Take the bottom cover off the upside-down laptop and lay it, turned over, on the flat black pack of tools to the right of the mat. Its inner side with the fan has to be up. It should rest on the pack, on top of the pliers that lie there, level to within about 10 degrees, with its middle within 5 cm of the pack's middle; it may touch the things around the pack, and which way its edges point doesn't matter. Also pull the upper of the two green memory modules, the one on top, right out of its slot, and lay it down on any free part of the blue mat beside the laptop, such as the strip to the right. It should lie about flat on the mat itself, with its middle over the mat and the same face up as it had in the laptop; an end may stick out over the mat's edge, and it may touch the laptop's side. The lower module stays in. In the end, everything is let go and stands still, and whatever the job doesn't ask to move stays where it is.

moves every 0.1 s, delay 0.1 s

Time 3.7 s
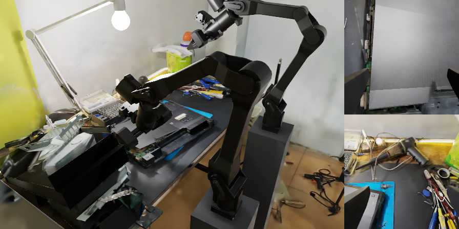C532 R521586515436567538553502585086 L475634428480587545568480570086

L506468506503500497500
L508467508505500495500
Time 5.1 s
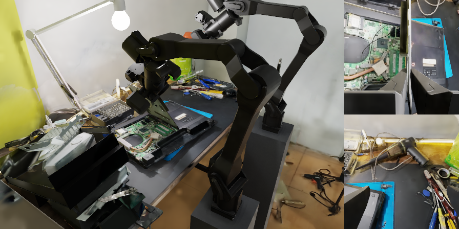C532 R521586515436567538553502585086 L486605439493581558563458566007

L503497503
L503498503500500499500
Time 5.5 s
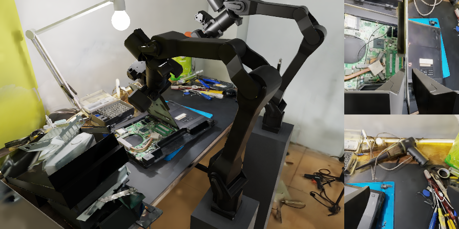C532 R521586515436567538553502585086 L487604440493581559563458565004

L503498503
L502499501
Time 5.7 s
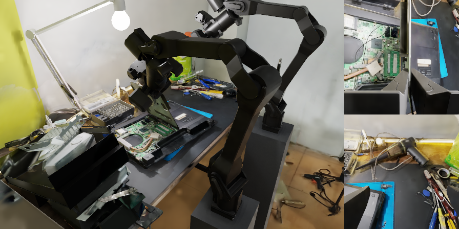C532 R521586515436567538553502585086 L487604441494580560562457565001

hold
hold
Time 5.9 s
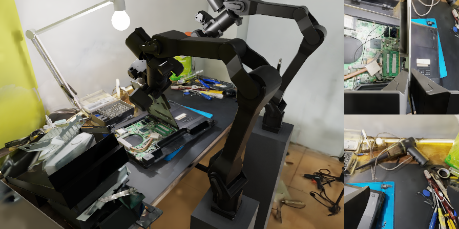C532 R521586515436567538553502585086 L488604441494580560563457565001

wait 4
L500494502500502505500
L501488503500504510500
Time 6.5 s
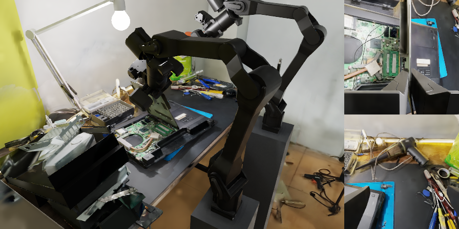C532 R521586515436567538553502585086 L488604441494580559563457565001

L501488503500504510500
L501488505500504508499
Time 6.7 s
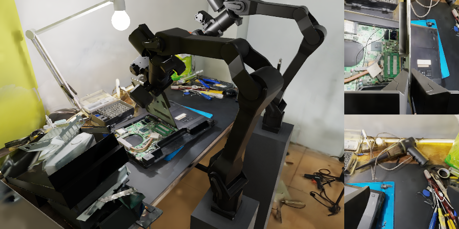C532 R521586515436567538553502585086 L488602442490580559567462563001

L502488508500503507500
L503488509500503507500
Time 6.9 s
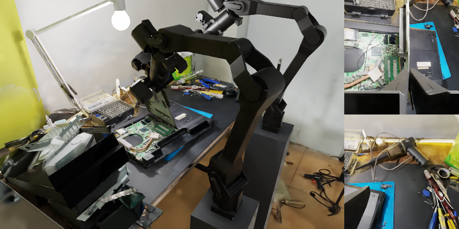C532 R521586515436567538553502585086 L488599443487579560571465561001

L504489509500503507500
L503489508501503506500
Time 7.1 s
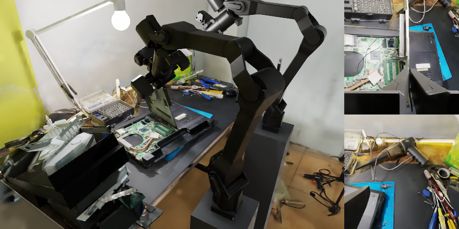C532 R521586515436567538553502585086 L489597445485579560574469560001

L503490508500503506500
L503489509500503506500
